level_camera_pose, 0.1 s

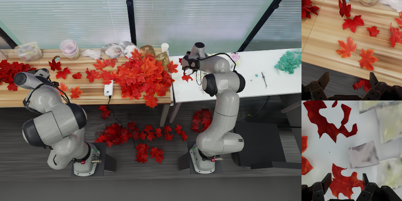R 364 1287 868, 1 100 1, 99 -1 -14, 69. L -683 1075 582, -10 92 37, 96 0 27, 87. Camera 1323, 2 91 41, 100 -2 0
R591822467501600501599499486069 L329769395490592537596500527087

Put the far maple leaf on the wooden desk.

R587816466496600507600503506058 L329769395490592537596500527088
